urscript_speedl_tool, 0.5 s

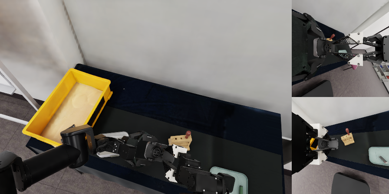R 86 850 250, -24 84 49, -26 43 -86, 40. L 45 864 272, 85 53 4, -23 43 -87, 76. Camera 1058, 0 84 53, 100 0 0

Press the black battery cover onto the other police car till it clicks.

speedl(in_tool([0.002, -0.002, 0.020, 0.00, 0.01, 0.00]), a=5) # right
rq_move(155) # right
speedl(in_tool([-0.001, 0.000, 0.000, 0.00, 0.00, 0.00]), a=5) # left
rq_move(145) # left
